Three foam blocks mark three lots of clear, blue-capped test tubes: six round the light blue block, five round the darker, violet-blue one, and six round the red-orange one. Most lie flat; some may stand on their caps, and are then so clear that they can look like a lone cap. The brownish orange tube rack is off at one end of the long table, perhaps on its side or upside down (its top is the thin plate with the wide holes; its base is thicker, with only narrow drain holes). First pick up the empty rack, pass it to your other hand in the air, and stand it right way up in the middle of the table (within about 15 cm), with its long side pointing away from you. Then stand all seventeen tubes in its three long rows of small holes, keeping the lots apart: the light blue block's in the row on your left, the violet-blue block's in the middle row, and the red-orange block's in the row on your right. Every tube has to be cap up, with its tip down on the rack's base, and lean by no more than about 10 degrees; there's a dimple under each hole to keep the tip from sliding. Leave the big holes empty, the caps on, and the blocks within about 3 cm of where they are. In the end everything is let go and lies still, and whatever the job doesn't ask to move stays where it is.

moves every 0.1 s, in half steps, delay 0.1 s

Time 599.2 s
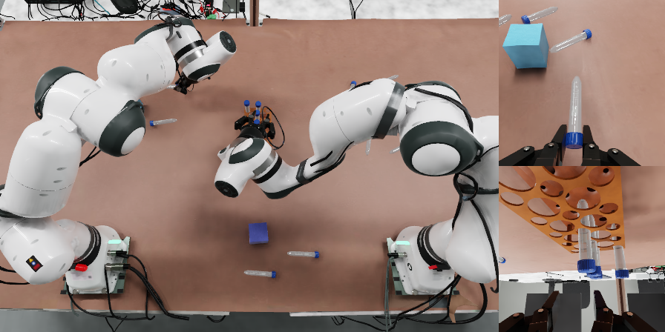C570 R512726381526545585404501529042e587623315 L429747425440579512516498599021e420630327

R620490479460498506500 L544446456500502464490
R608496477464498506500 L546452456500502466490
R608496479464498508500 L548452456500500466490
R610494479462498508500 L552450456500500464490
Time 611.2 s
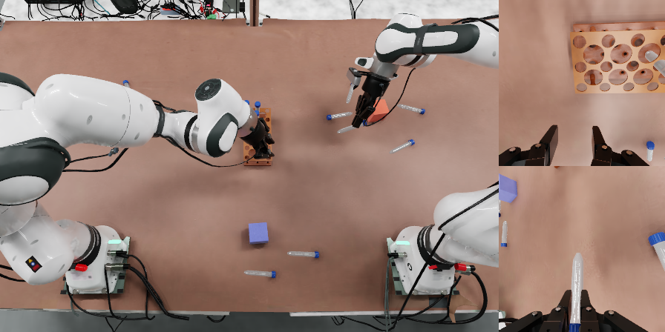C570 R592737375473577442511562578013e652614328 L518726346544590497505501600042e409601299

R432452530488552476490 L514498418506496518500
R432454530486550478490 L516498418504496518500
R430456530486550478490 L516500418502496518500
R428456530486550480490 L518502418502496520500
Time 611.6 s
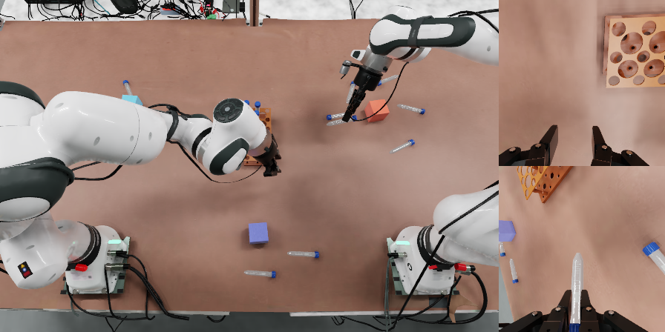C570 R582731378468576444538565566013e648612328 L523728332537593499505499600042e412601293

R426456532486550480490 L522502422502496520500
R426458532484550480490 L528504424502496520500
R426458534484550480490 L532510424502496518500
R424460536484550480490 L534516426502498520500
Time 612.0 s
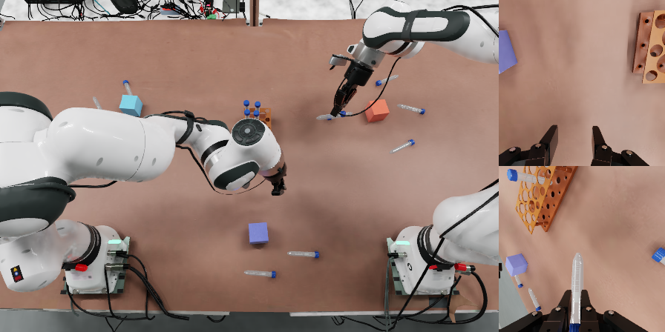C570 R571726380462575445559565548013e644612328 L527728318529596499505499600042e415601288

R424462536484550480490 L536520428502498520500e548524454
R422464538484552480490 L538522430504498520500e554528448
R420466538484552482490 L542522430504496520500
R420468540484552482490 L544522424504496518500
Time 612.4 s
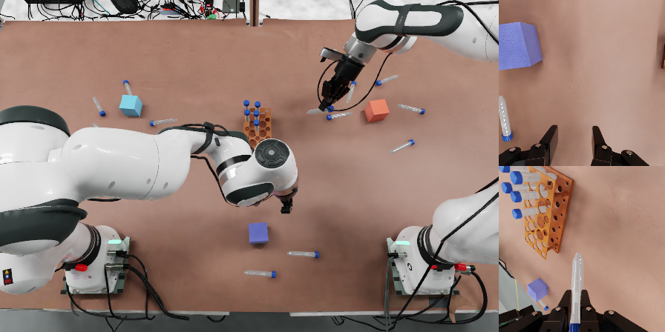C570 R561722383458573447575561525013e641612329 L531731306520598499506500600042e421604283

R420468540482550482490 L544522426504496518500
R420470540480550482490 L540522434504496520500
R418472542480550484490 L540522436504496520500
R414474543480550484490 L542520434502496518500
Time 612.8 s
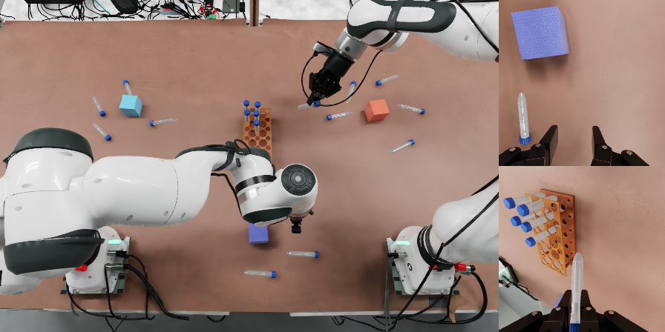C570 R550717385453572449584554500013e637613329 L536735293511599499506500600042e428608275

R412478545478550486490 L544520434504496518500
R410480545476550486490 L542522438504496518500e552566418
R410484547476550488490e454518514 L540520442504496518500
R410488547474550488490e454522516 L540520448504496516500
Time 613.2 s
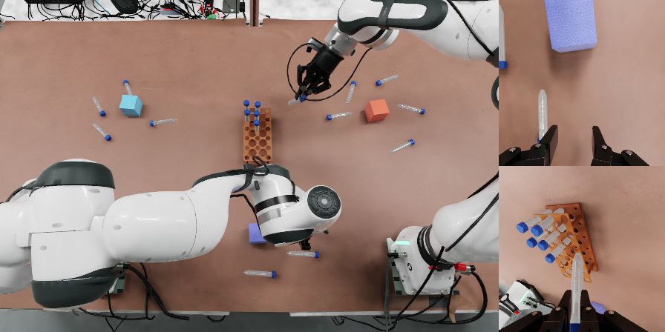C570 R539714388449571452586544474013e633613329 L540739282501600499507501600042e434616265

R410492547474550488490 L538520454504496516500
R414496547474550488490 L534518460504496516500
R420498544474548490490 L532516466504496516500
R440500540480536494490 L526508476504498512500
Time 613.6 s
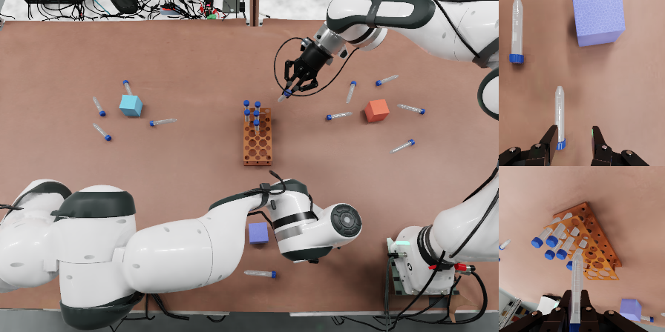C570 R528712390444570455580532449013e628615330 L544743274493600499507501600042e440625257

R448504538480534494490 L524506480506498510500
R454506538482534494490 L520504482504496510500e524564462
R456506536482532496490 L518502484504496510500e520562462
R458508532482532496490 L518502486506498510500
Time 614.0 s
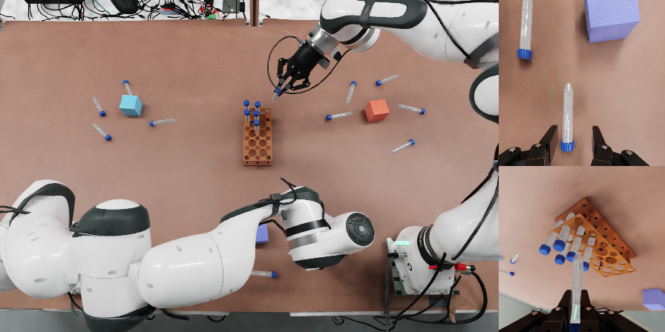C570 R522712392441568457572521434013e626616331 L545746270486599499506502600042e444633254

R462510532482532496490 L518502486506502510500
R464512532482532494490 L516502488504502510500
R470510530488526496490 L514498492504500506500e514552480
R474512528486528496490 L514498496502498508500e516556484
